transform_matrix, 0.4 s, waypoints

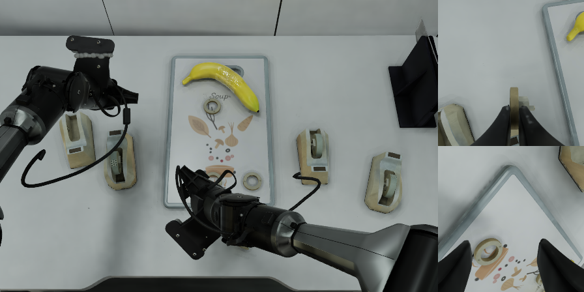R 263 43 82, 45 31 -84, 53 66 53, 52. L 436 212 150, 48 -10 -87, -16 -99 3, 6. Camera 5 1 875, 41 1 -91, 1 -100 0
right matrix: -0.714 0.535 0.453 0.263 0.688 0.657 0.309 0.043 -0.132 0.532 -0.836 0.082; gripper: 0.052
left matrix: 0.863 -0.157 0.480 0.436 -0.123 -0.987 -0.102 0.212 0.490 0.029 -0.871 0.150; gripper: 0.006

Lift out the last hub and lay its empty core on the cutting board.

right matrix: -0.693 0.620 0.367 0.357 0.623 0.260 0.737 0.083 0.362 0.740 -0.567 0.090; gripper: 0.036
left matrix: 0.755 -0.282 0.592 0.447 -0.213 -0.959 -0.185 0.173 0.620 0.014 -0.785 0.179; gripper: 0.000
